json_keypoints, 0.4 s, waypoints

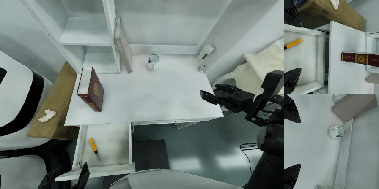R 376 -326 225, 78 24 -58, 29 -96 -1, 92. L 105 292 81, 76 1 -65, 1 -100 0, 92. Camera 154 42 621, 44 -11 -89, -8 -99 8
{"right": {"points": [282.4, -355.4, 294.5, 359.6, -272.5, 225.7, 392.1, -380.1, 224.4]}, "left": {"points": [14.4, 290.9, 159.5, 105.8, 235.6, 81.2, 104.9, 348.0, 81.3]}}

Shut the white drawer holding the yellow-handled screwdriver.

{"left": {"points": [-61.1, 308.6, 120.4, 6.5, 253.4, 20.8, 6.3, 365.5, 21.7]}}
